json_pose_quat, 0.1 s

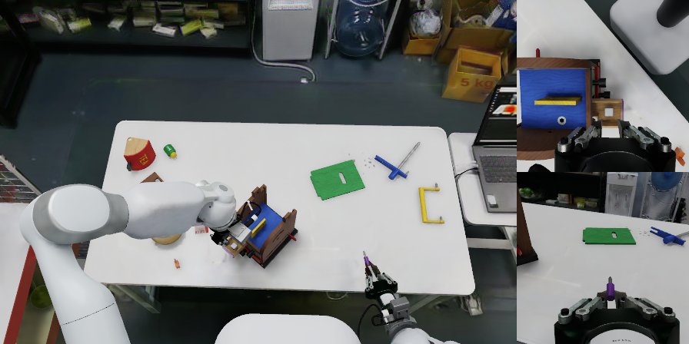R 410 -303 63, 85 18 -50, 25 -97 7, 11. L 450 100 135, 5 -4 -100, -76 65 -7, 23. Camera 48 -13 1338, 46 3 -89, 3 -100 -2
{"right": {"position": [0.410, -0.303, 0.063], "rotation": [0.033, -0.856, -0.125, -0.500], "gripper": 0.011}, "left": {"position": [0.450, 0.100, 0.135], "rotation": [0.014, -0.417, 0.908, -0.031], "gripper": 0.023}}

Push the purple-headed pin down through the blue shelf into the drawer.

{"right": {"position": [0.391, -0.297, 0.094], "rotation": [0.038, -0.850, -0.136, -0.507], "gripper": 0.000}, "left": {"gripper": 0.022}}
